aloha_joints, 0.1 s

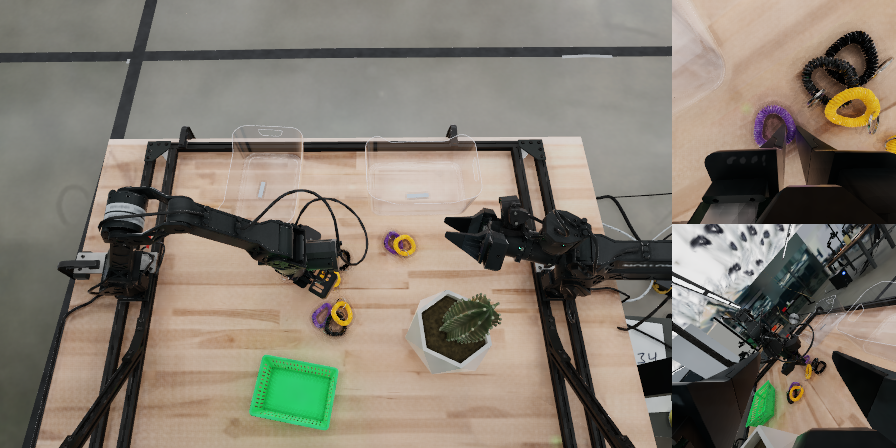R joints -9 26 1 24 5 46, 58 -202 206, 25 97 0, 67 -17 -72, 80. L joints 3 116 69 -39 -9 -57, 37 100 13, 16 -8 -98, -52 -86 -2, 11. Camera -298 -3 1024, 41 2 -91, 0 -100 -2
[0.050, 2.020, 1.210, -0.687, -0.155, -0.987, 0.13, -0.157, 0.449, 0.013, 0.420, 0.087, 0.797, 1.00]

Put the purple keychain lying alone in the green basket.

[0.050, 2.020, 1.210, -0.687, -0.155, -0.987, 0.00, -0.157, 0.449, 0.013, 0.420, 0.087, 0.797, 1.00]
